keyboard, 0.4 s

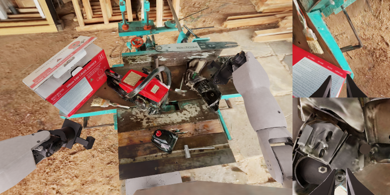R 407 709 489, -15 98 11, 61 0 79, 15. L -301 634 184, 2 88 47, -38 44 -81, 21. Base. Head -8 61. Camera 788, 0 88 48, 100 0 0

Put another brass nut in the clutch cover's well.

R> a17 f9 s66 k3 e1 l2 x15
